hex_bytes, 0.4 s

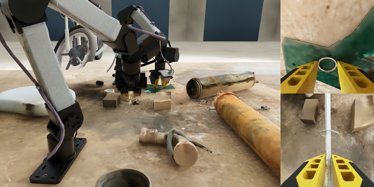R -32 229 772, -4 77 64, 100 3 3, 10. L 109 318 1227, 1 100 -2, -91 0 -42, 37. Camera 330, 0 28 96, 100 0 0

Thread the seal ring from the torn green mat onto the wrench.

800800800800800800FFF8487CD73486A8B27E4ACA
